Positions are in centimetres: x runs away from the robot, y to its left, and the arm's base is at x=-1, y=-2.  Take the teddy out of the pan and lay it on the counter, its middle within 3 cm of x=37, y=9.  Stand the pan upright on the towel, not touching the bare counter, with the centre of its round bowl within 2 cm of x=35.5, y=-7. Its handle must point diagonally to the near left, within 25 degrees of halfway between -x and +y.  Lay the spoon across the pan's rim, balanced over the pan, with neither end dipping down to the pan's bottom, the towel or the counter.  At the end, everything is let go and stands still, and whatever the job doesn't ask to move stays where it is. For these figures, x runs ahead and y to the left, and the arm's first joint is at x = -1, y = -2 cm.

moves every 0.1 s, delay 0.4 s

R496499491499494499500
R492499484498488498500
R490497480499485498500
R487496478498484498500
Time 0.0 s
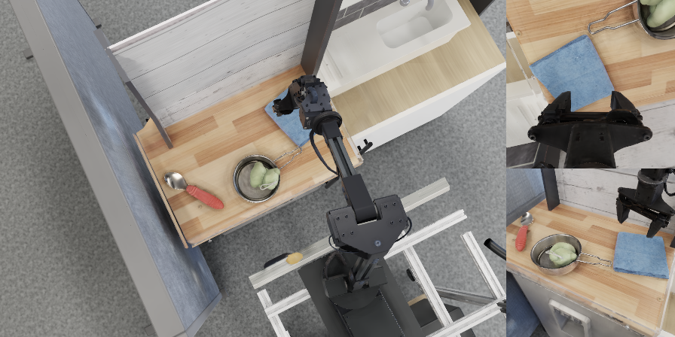C581 R523748321487598513404491473056

R487496477498484497500
R488497478499484497500
R487497478499483497500
R488497478499483496500
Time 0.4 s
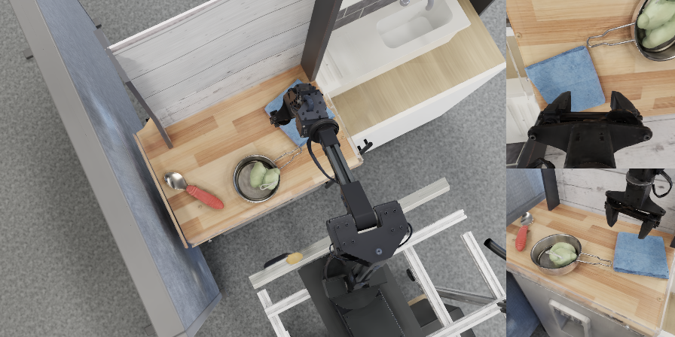C581 R520748315487599510410492458056

R489497478499483496500
R488497477500483496500
R488497478500483496500
R488497478500483496500
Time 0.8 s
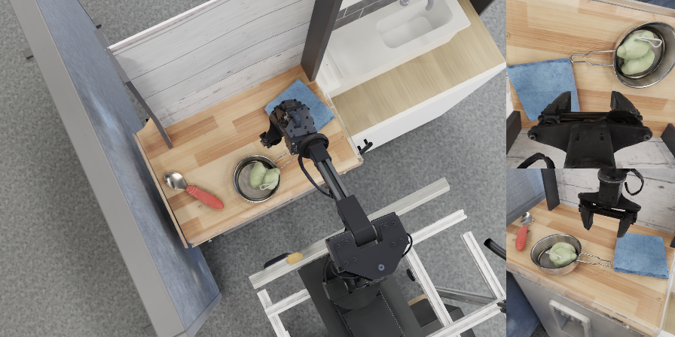C581 R515748305489599505421494438056

R493498487500490498500
R495500489500491498500
R495501488500490497500
R493501488501490497500
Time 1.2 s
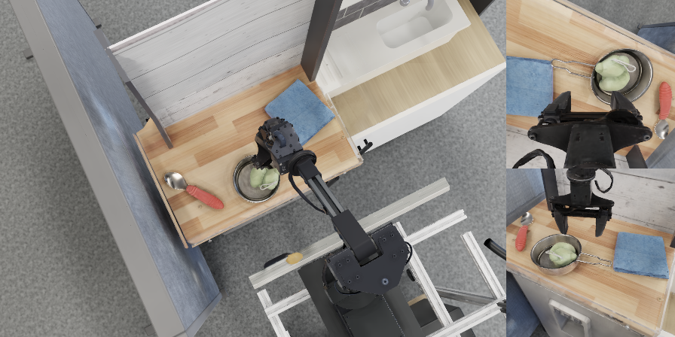C581 R510747296493600501438496421056

R495500492500493498500
R497502495500494499500
R498503496501494498500
R498504496501495498500
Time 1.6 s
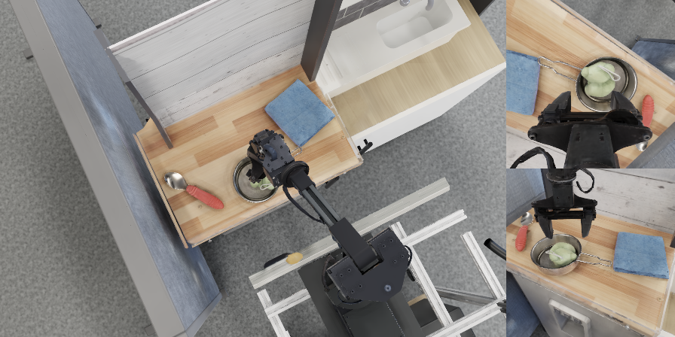C581 R508748290495600500450498414056

R497504496501494498500
R497504496501494499500
R497504497501495499500
R499502499501497499500
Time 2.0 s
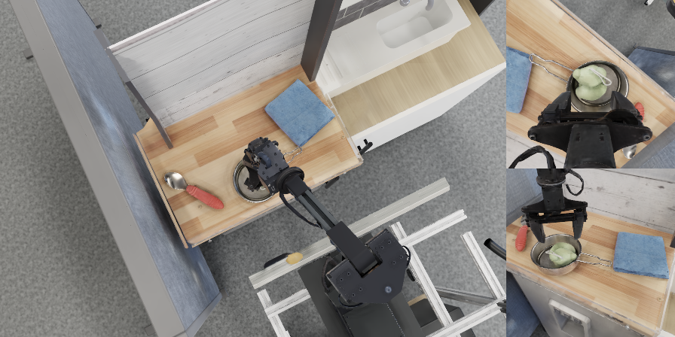C581 R507749287497600499457498410056

hold
R500500502
R500500502
R500500502
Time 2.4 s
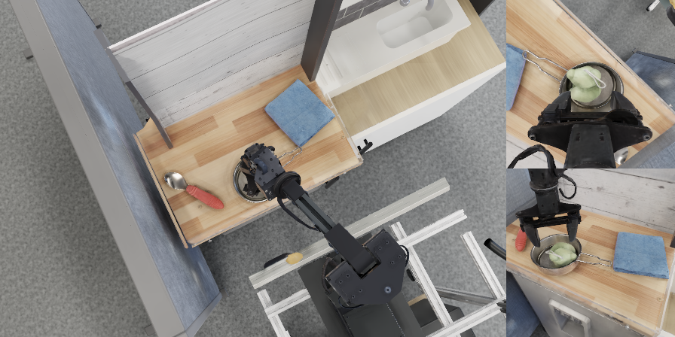C581 R506750285498600499463498407056

hold
hold
hold
R499502501
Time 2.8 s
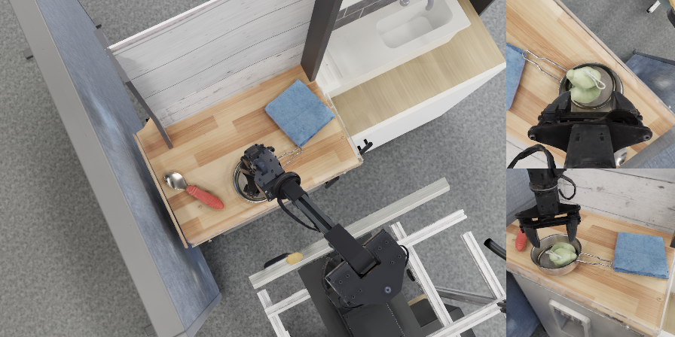C581 R506750285499600499464499407056

R499506500
R499507499
R500509499
R501509498
R501509498
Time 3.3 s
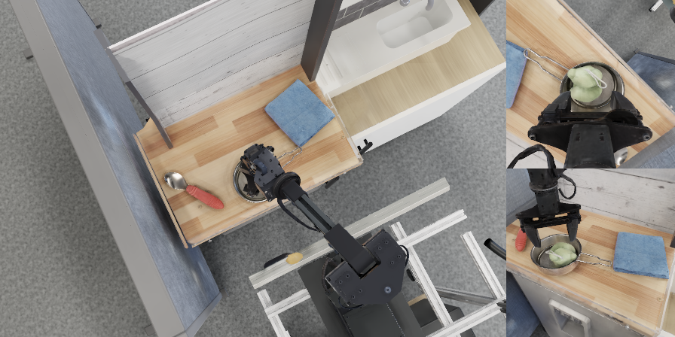C581 R506750285498600501465500406056

R500506498
R500506498
R500507499
R501509498
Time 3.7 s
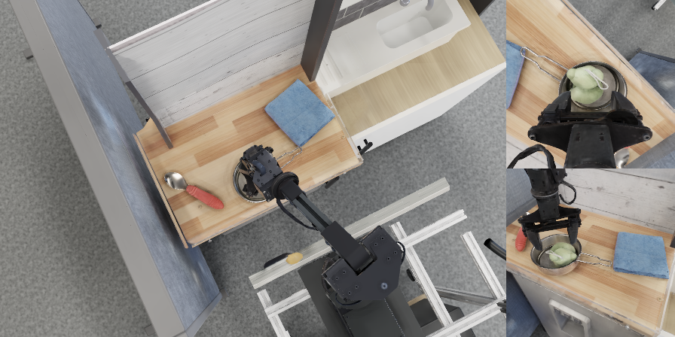C581 R505753286498600502465501406056

R501510498
R500508498
R500507498
R501508498
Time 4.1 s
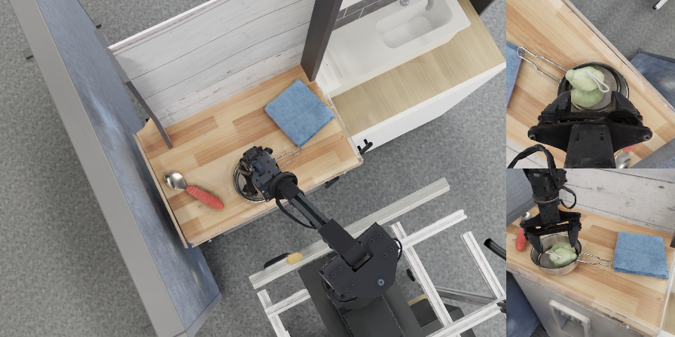C581 R505755286498600502465501406056

R500509498
R500506498
R501507498498501499495
R500508498499501500495
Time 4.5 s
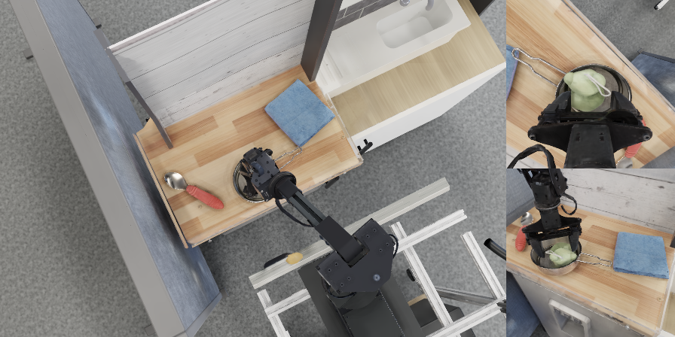C581 R506758286499600502465501406056

R500509498499501500495
R500506498
R500504498
R500502498
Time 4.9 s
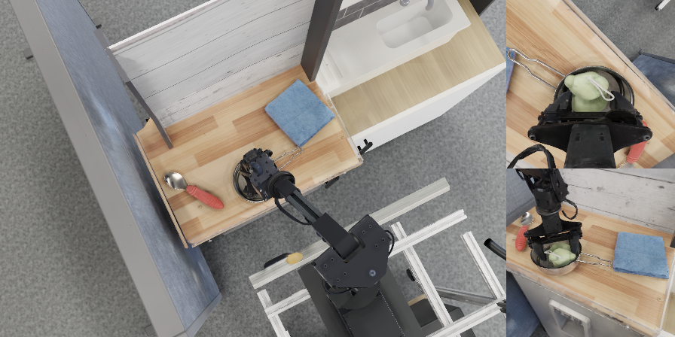C581 R506760286499600502465502406053

R501502498
R500502498
R500502498
R500501498
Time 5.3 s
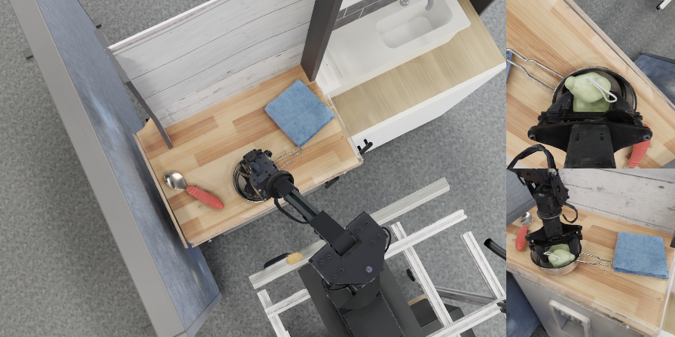C581 R506762286499600502465502406049

hold
hold
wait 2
R500501500500500500495
R500503500500500500495
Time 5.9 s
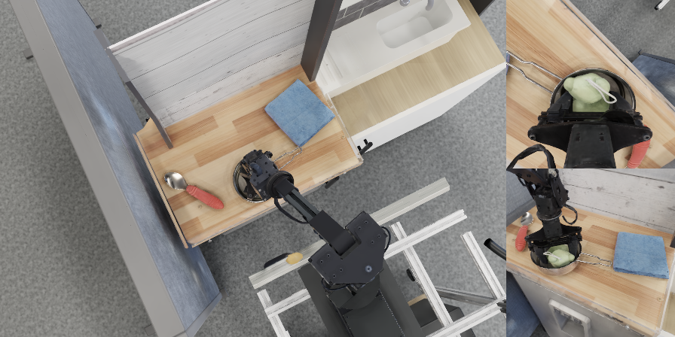C581 R506762285499600501465501407049

R500502500500500500495
R500501500500500500495
R500501500500500500495
R500501499499500500495
R500501500499500500495
R501495500500500500508
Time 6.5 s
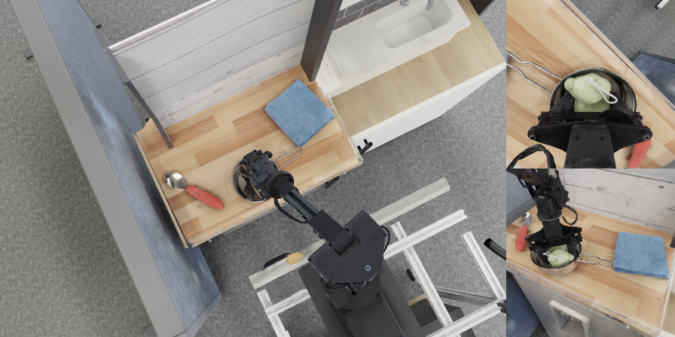C581 R506762285499600502464501407044

R501488500
R500479501
R500471501
R499470503501500501500
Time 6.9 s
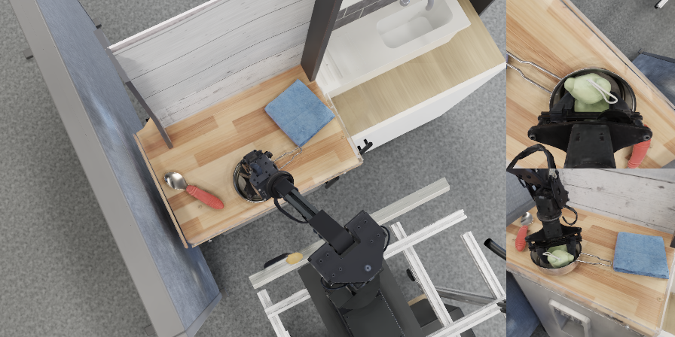C581 R505762285499600501464501407044

R499473505
R500484504
R500492504
R501495503
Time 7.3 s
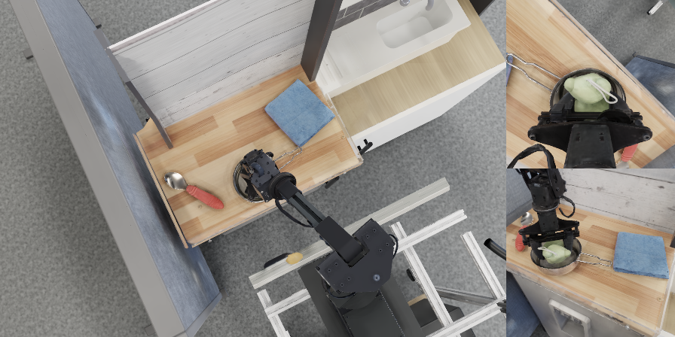C581 R506756284500600498465498406044

R501496503
R501496504
R501496503
R500497502
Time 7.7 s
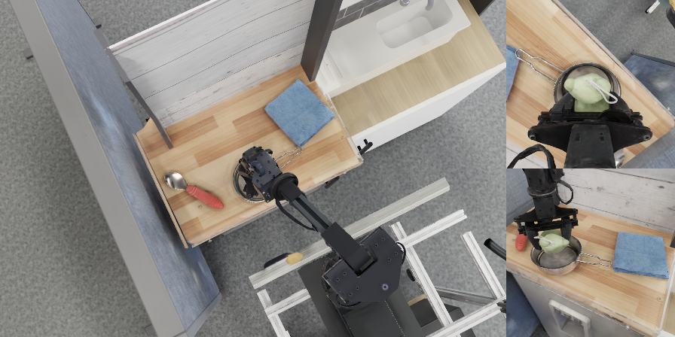C581 R505752284499600498465498406044

R500498501
hold
hold
hold
hold
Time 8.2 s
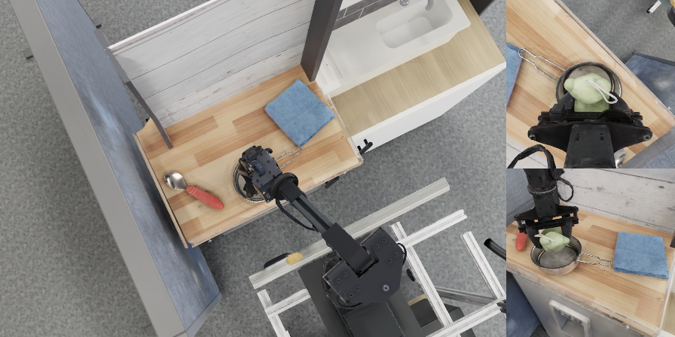C581 R505751284499600499465499406044

R491500508500495500500
R482499516500490500500
R476500522500487500500
R475504522499486499500
R478504519499488499500
R477504518499487499500
R474504521500486499500
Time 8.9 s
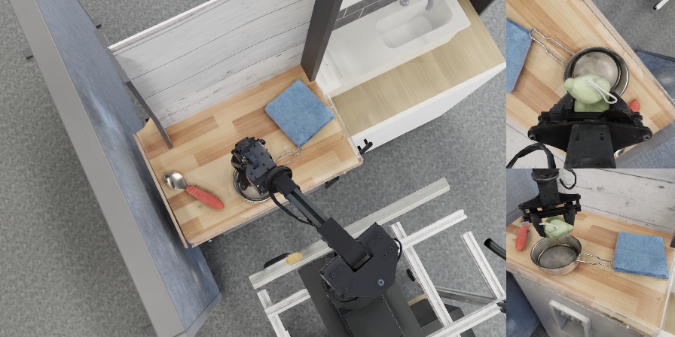C581 R501749289497600501472500404044

R477504518500488499500
R478508518499487499500
R476511519499486500500
R479512517499488500500
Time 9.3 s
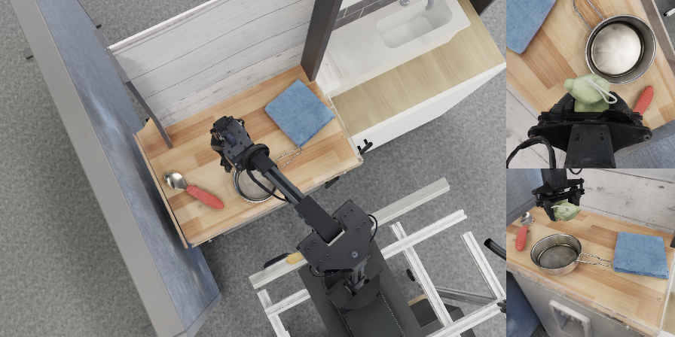C581 R491749299498600501490501400044

R489519507499492499500
R496521500499496499500
R499520498499496499500
R499517499500496500500
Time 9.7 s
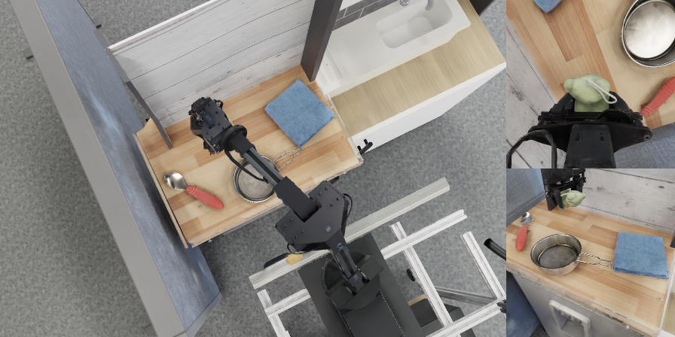C581 R482750307497600501508501400044

R500515498
R500512498
R500511498
R500512498
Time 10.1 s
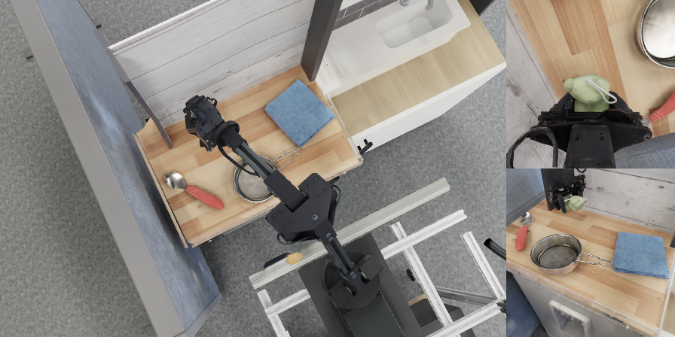C581 R480755308498600501514501401044

R500512498
R500512497
R499509497499498499514
R499507497499498500512
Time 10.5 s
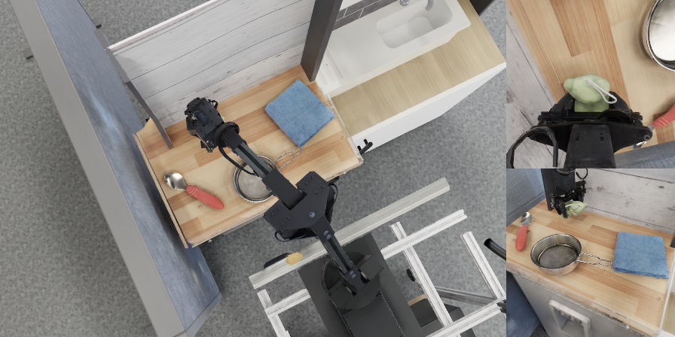C581 R480759309498600501514501401044

R499505498499499500507
R499504498
R500504498
R500504498
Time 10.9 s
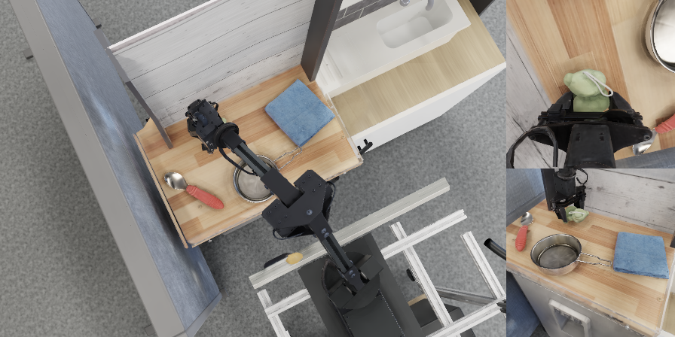C581 R480761308498600501515501401052

R499503499
R500503499
R500502499
hold
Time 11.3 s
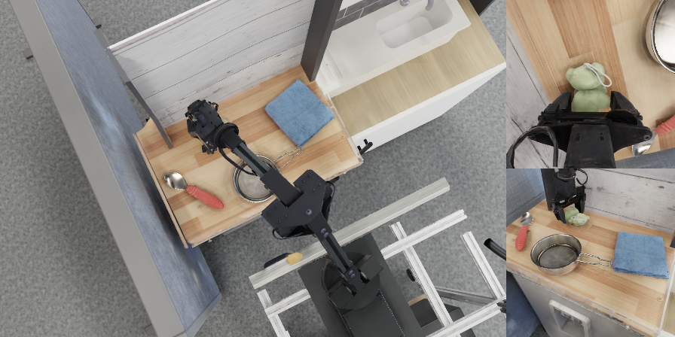C581 R480761308498600501515501401055

hold
R500488500
R500476500
R510468496500495500495
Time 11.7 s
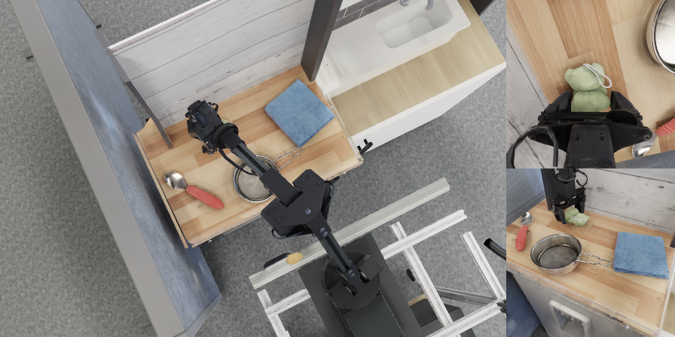C581 R480762308499600500516500401055

R520462495501491501495
R530474492501491501495
R535489491501491500495
R537497493501493500495
R536497493501493500495
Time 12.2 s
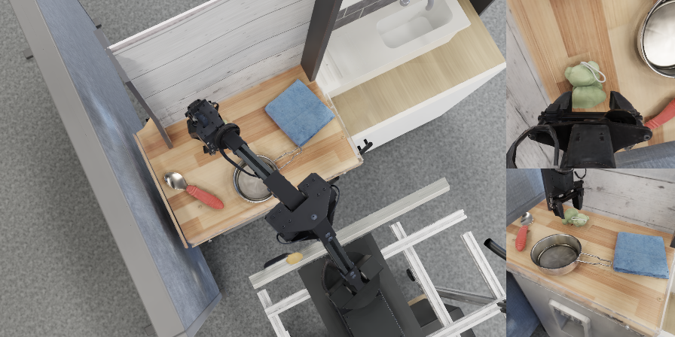C581 R481755306499600499523499403052

R537496492501493500500
R535496493501493500500
R534496494501494500500
R530496495501495501500
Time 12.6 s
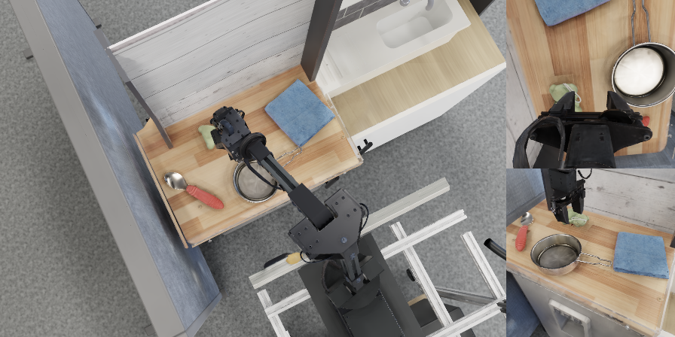C581 R494752301499600498538499407045

R525497496501495500500
R520498496501497500500
R516498497501498500500
R513501499501498500500
